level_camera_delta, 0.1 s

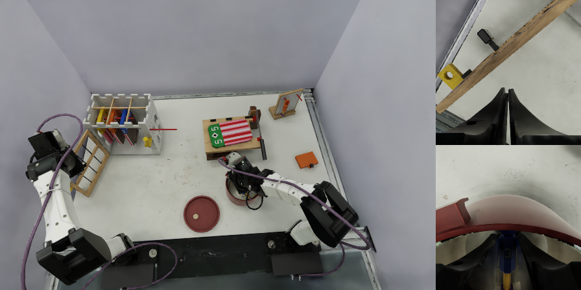R 85 969 351, -30 86 41, 80 0 59, 19. L -505 782 342, -35 82 45, 78 0 62, 0. Camera 995, -1 87 49, 100 1 0

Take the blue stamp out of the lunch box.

R507487490495499496481 L500500500500500500501
